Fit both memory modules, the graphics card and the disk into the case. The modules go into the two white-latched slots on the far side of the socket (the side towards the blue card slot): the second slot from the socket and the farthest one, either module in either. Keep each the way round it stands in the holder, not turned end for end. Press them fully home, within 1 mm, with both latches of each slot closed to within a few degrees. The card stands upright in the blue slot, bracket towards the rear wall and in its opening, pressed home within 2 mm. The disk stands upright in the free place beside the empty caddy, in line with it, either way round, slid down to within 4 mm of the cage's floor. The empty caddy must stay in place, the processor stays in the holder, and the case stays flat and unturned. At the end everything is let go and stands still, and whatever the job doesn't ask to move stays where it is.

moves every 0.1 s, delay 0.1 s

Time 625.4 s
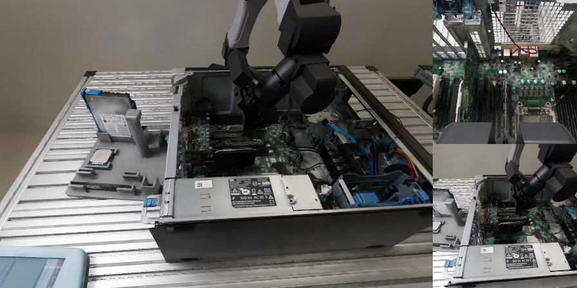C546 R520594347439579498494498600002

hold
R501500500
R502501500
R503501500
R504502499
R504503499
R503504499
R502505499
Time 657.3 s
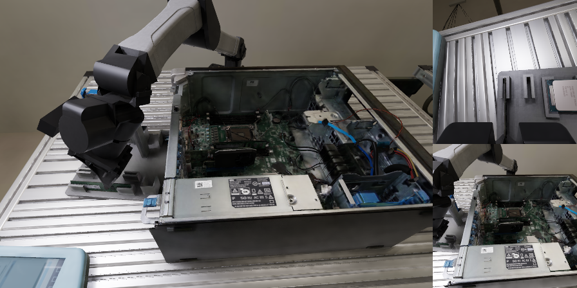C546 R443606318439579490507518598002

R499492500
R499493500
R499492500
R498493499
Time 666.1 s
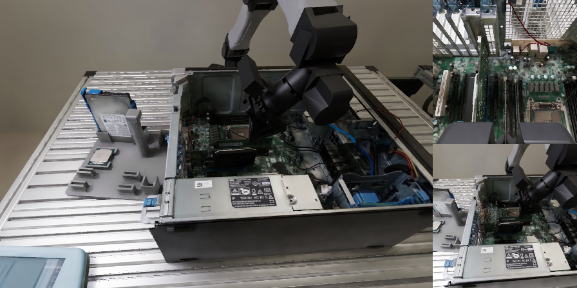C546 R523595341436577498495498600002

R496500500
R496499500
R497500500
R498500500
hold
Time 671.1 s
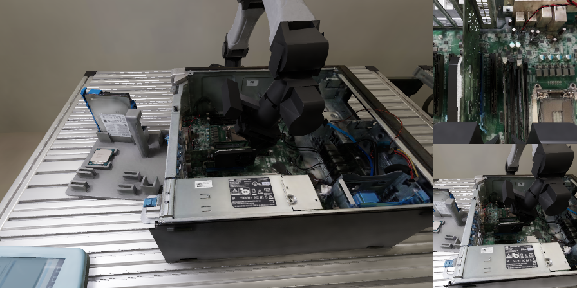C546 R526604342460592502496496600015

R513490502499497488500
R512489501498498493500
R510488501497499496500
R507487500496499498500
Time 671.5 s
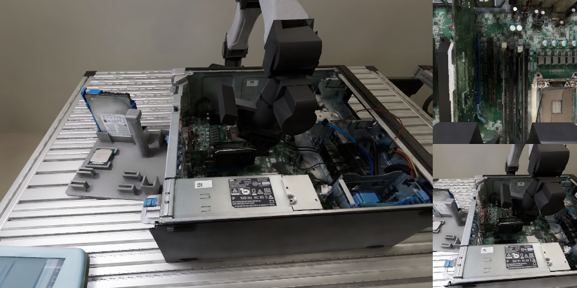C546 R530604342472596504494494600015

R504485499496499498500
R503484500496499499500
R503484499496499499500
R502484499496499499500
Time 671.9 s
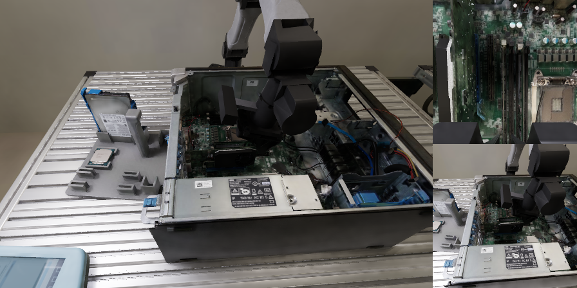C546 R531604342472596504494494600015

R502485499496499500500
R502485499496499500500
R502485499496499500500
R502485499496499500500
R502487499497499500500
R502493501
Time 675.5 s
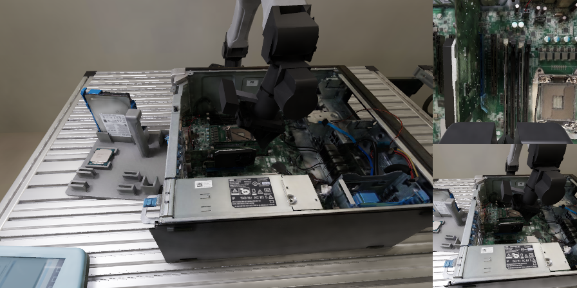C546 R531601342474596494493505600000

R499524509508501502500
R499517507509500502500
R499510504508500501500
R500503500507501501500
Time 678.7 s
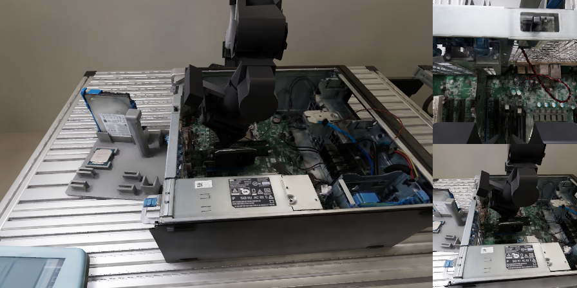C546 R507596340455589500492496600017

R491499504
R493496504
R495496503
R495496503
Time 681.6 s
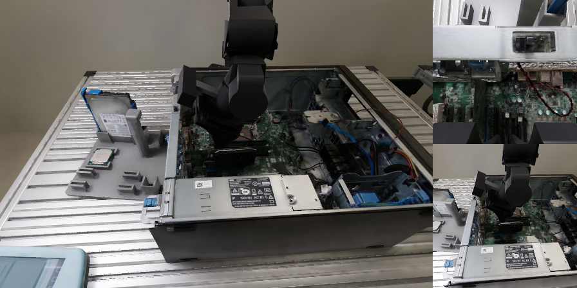C546 R504597340455589498493499600017

R499509502
R499507502
R499506501
R499506501
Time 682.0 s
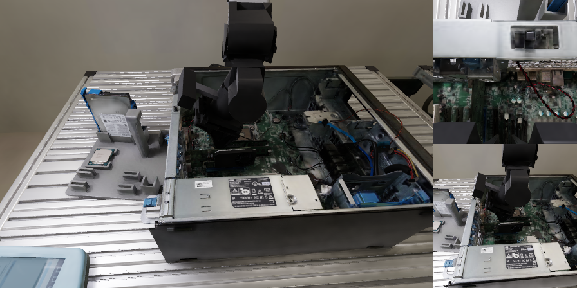C546 R504598340455589498493499600017

R499506501
R499505501
R499505501
R499505501
R500505501
R500504501
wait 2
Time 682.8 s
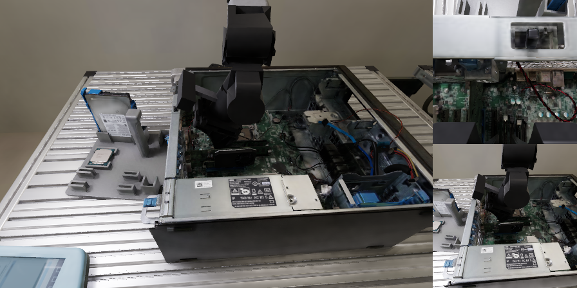C546 R504599340455589499493498600017

R500500500500500500483
R500500500500500500483
hold
hold
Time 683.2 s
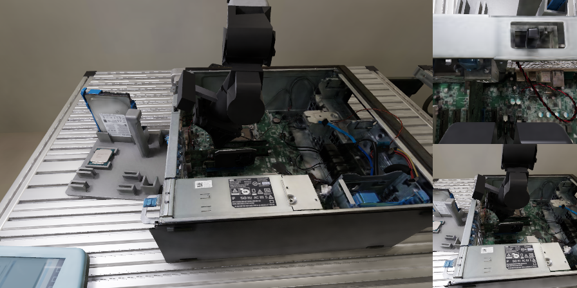C546 R504599340455589499493498600000

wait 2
R500503500
R500506501
R500509502
R500512503
R500516505
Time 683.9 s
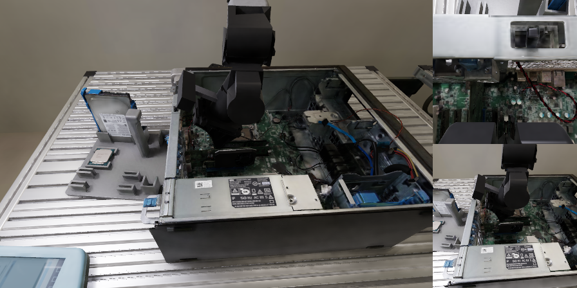C546 R504600340455589498493499600000

R500520506
R500522508
R501522508
R501525509503500499500
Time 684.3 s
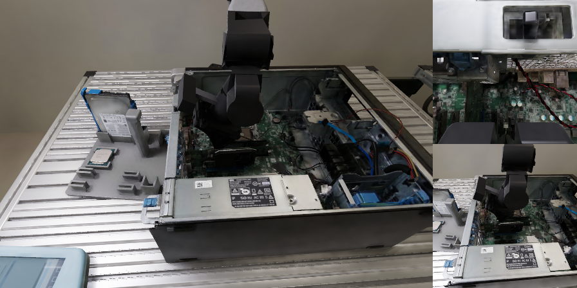C546 R503602340454589496493501600000

R501529511504500499500
R501528511505500499500
R501528511507501499500
R501528511507501499500
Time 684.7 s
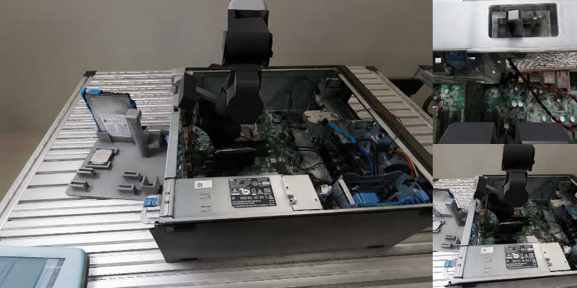C546 R503602340454589493493504600000

R501528510507501499500
R501521509507501499500
R501514507507501499500
R501507504507501499500
R501501501506501499500
R501501500504500499514
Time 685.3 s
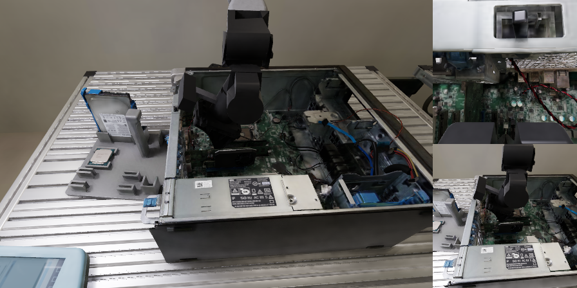C546 R503602340454589496493501600000

R501501500503500499512
R502501499502500499511
R501498497
R501493495
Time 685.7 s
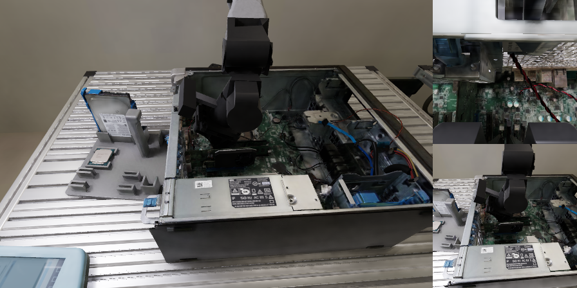C546 R503604342455589500493497600012

R501493495
R501493495
R501488494
R501483495
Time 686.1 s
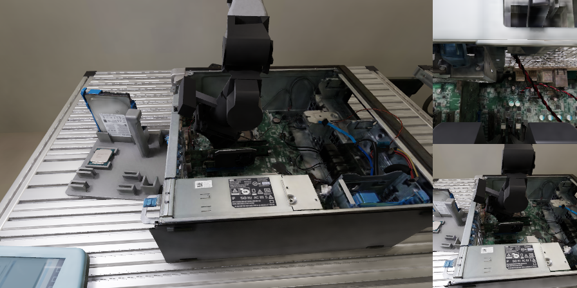C546 R504603341455589500493497600012

R500478496499500500505
R500476497499500500505
R500483497
R500491497
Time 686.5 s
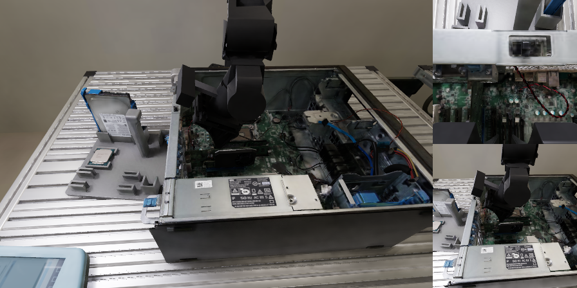C546 R504595340455589500493497600017

R500496499
R500498500
R500498500
R500498500
R500498500
R500498500
R500498500
R500498500
R500498500
R500498500
R500498500
R509495501
R518492503500500499500
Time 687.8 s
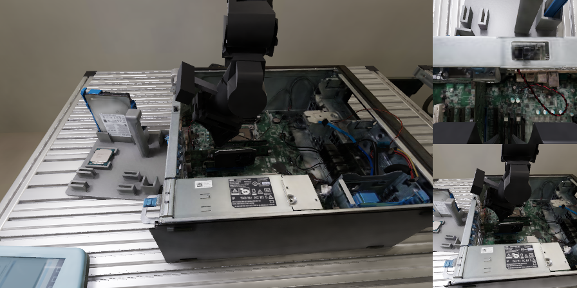C546 R504595340455589500493497600017

R530492502499501495500
R543493498498500491500
R549495497497500488500
R546496497497501488500
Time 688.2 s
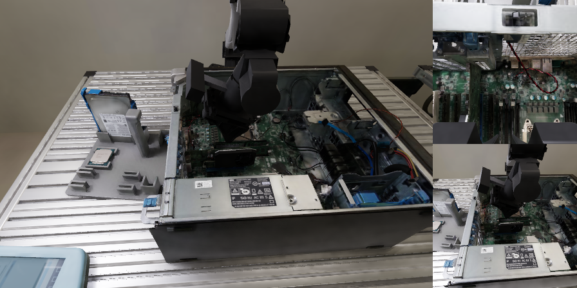C546 R511594342459591502493495600017

R536498498498502490500
R530498498498502492500
R527499498499501493500
R525500500499500494500
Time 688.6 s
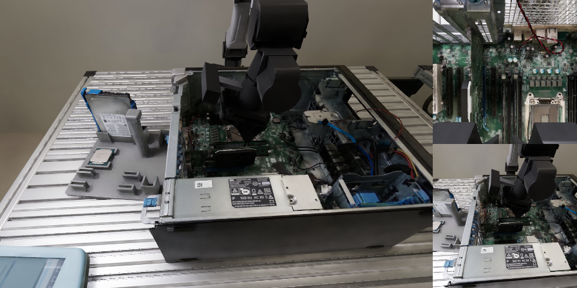C546 R521593342468595501494497600017

R522501499499500495500
R518503500500500497500
R515505501
R514506500
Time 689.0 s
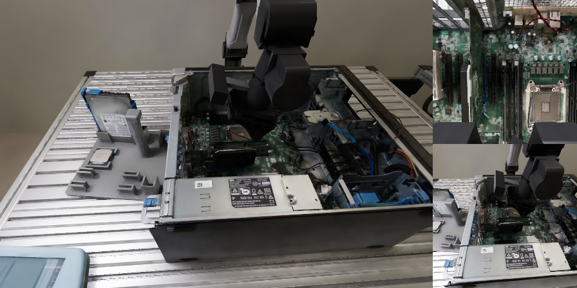C546 R526593342473596501494497600017

R513508500
R513510501
R512511502
R510511502
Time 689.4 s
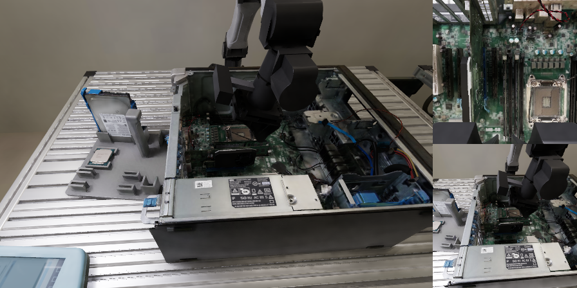C546 R528593342473596501494498600017

R508511502
R506511502
R506511502
R506511502
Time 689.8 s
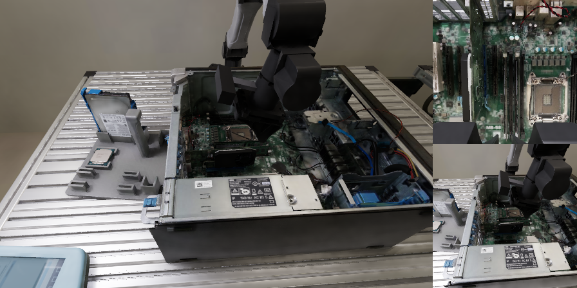C546 R529593341473596500494499600017

R505511504
R503510504
R501508503
R500504501
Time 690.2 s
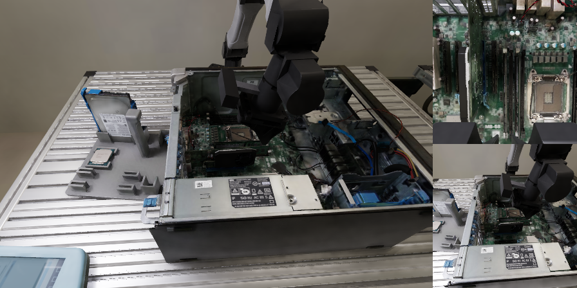C546 R531596342473596501494497600017

hold
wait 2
R500501500
R501502500
R502503500
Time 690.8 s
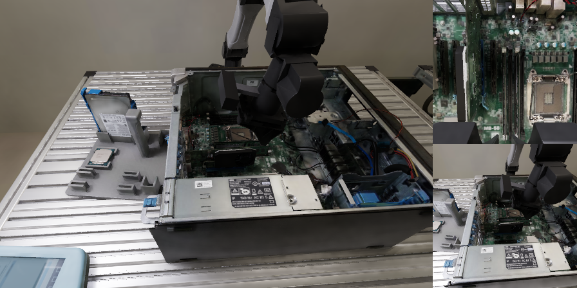C546 R531596342473596502494497600017

R503504499499500500500
R502506499
R501506500
R500505501
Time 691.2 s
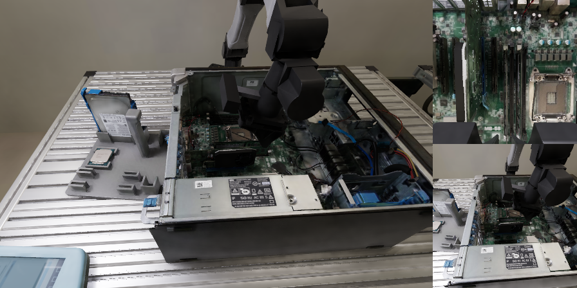C546 R531598342473596501494497600017

R500505500
R500505501
R500506500
R500505501
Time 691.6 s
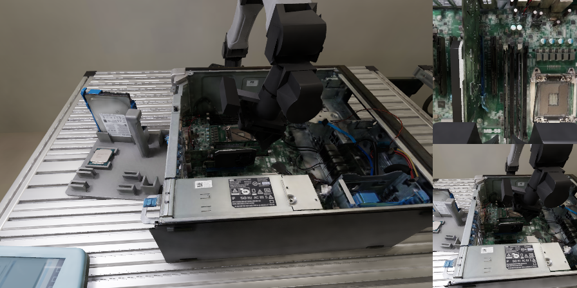C546 R531600342473596501494498600017

R500502500
hold
hold
R500500500500499500483
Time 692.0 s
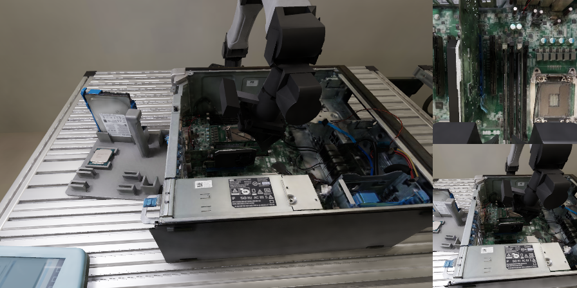C546 R531600342473596501494498600017

R500500500500499500483
hold
hold
hold
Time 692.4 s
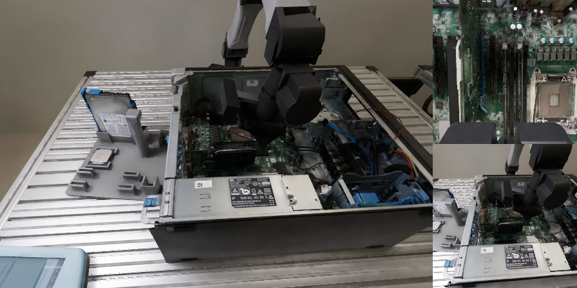C546 R531600342473596501494498600000

hold
R500503500
R500506501
R500509502
R500513504
R500517505
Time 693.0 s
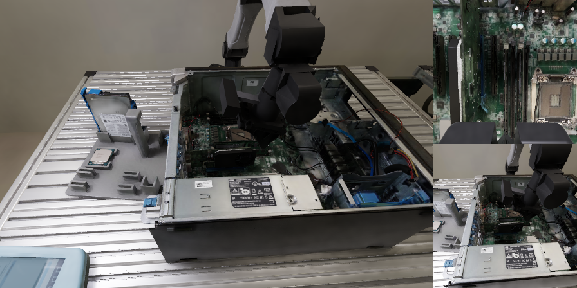C546 R531600342473596499493499600000

R499521507
R499524508
R499525510503501501500
R499529511504501501500
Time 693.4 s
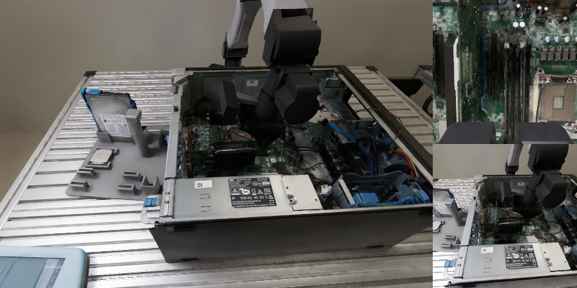C546 R531602342474596496493502600000

R499533512505501501500
R499533512507501501500
R499533512508501502500
R499533512508501502500
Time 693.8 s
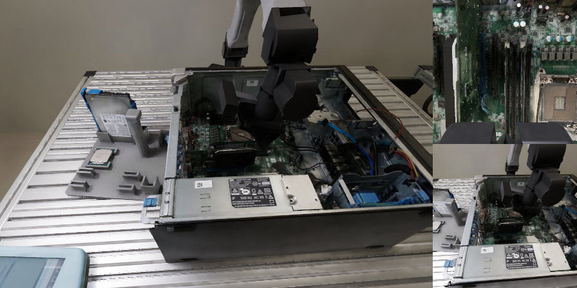C546 R531602342474596494493505600000

R499533512508501502500
R499527511508501502500
R499522509508501502500
R499517507508501502500
R499512505508501501500
R500507503507501501500
R500501501505501501500
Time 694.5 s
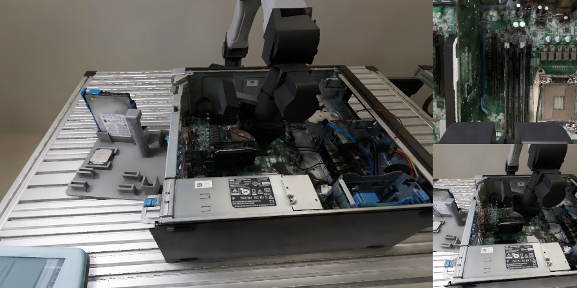C546 R531602342474596497493502600000

R500502500503501501514
R500502500502501501512
R500502500502501501511
hold
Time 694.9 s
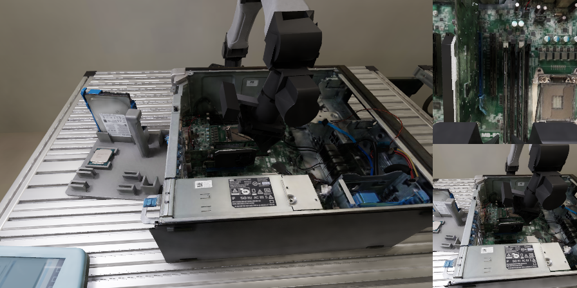C546 R532603343473596500493499600014

R499495497
R499493495
R500493495
R500488494
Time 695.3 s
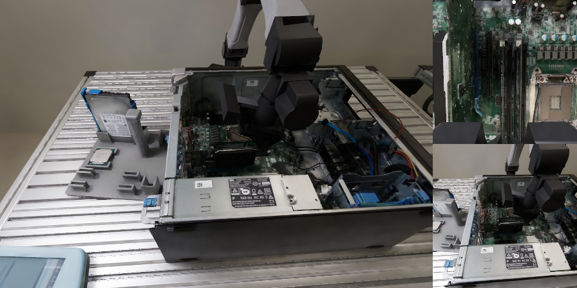C546 R532604343473596501493497600011

R499484496
R499479496499500500505
R499476497499500500505
R499482497
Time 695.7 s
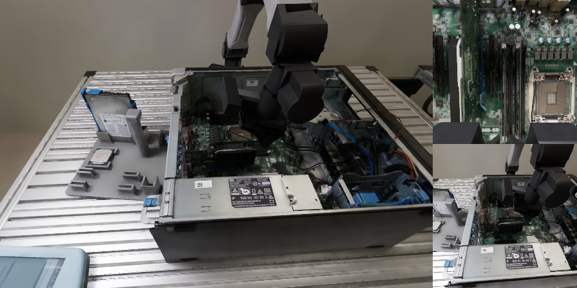C546 R532598343473596502494497600015

R499490496
R499496499
R499497499
R499497499
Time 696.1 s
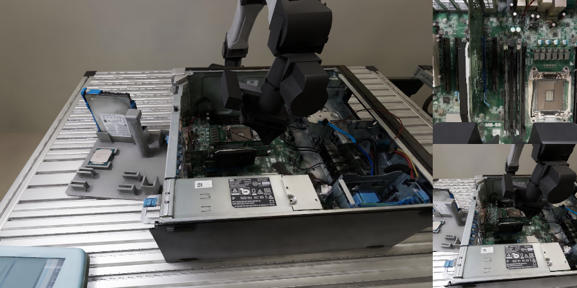C546 R532595342473596501494497600016

R499497499
R499498499
R499498500
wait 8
R482484504497498506500
R464470508494497511500
R451456513492495515500
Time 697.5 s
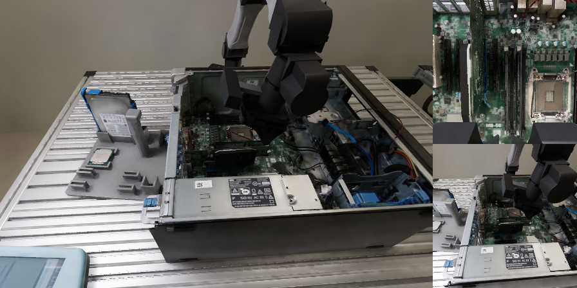C546 R530594342471596500493498600016

R441449517491495518500
R438452518492494520500
R440458518494494521500
R440463519496494522500
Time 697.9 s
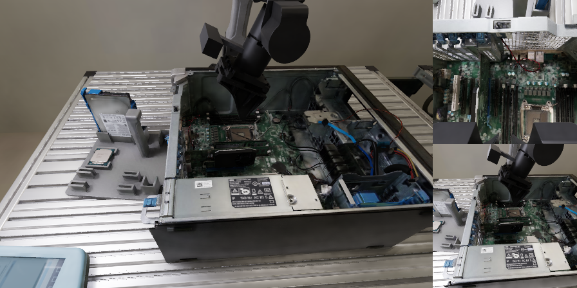C546 R514577345457589487490509599016

R439464520497495523500
R443470520499497522500
R448476519501498520500
R452482518502498519500
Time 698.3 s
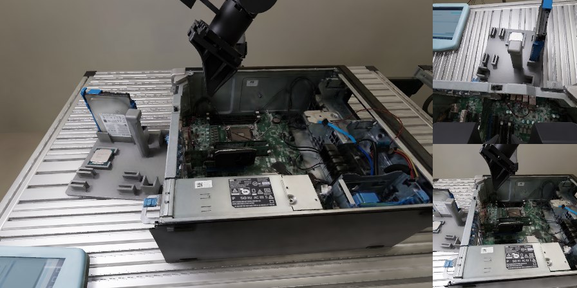C546 R497565349440577479485515598016

R467492515504498513500
R466496516505500513524
R462498513503501514524
R455498515503503516512
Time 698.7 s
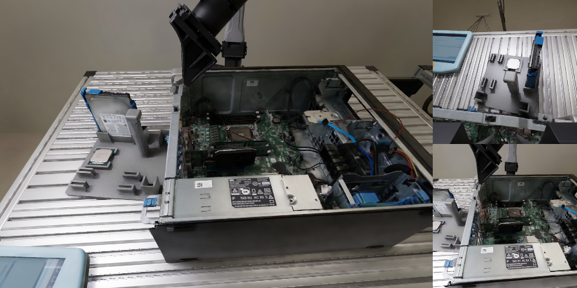C546 R485561350429567477483515597036

R467499517505502512500
R467501517506503512500
R463503514504503514500
R457505515505505515500
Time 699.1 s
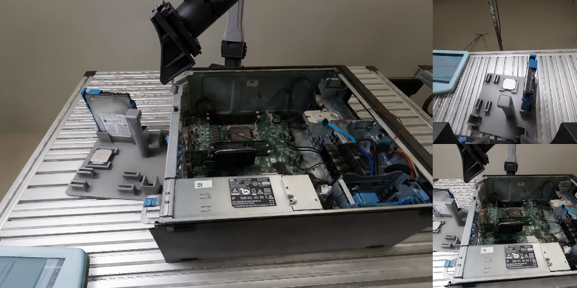C546 R472560351419555478485516598041

R455509520508507516500
R455509520508507516500
R459511520509507515500
R459514521511509514500
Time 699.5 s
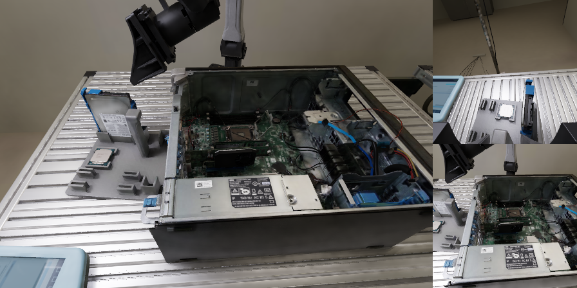C546 R457561352410540485490515598041

R461517520511509513500
R464521518512509512500
R477528517514507506500
R482532515515506504500
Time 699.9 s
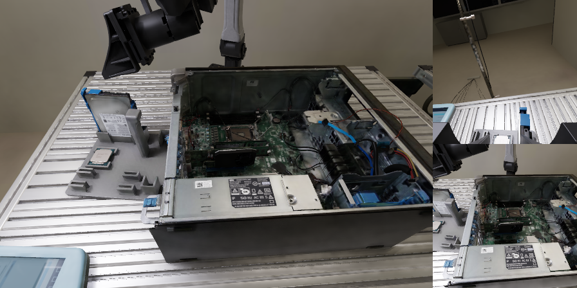C546 R446559354404527492496516599041

R484528511511506504500
R483526510510506504500
R485528512511506503500
R488527511510505502500
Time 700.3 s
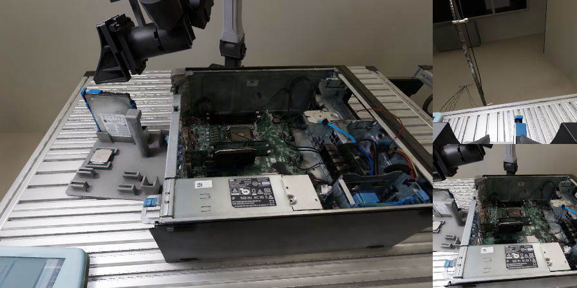C546 R440562355402521499501513599041

R490526511510504501500
R491525510509504501500
R491525510509504501500
R491525510509504500500
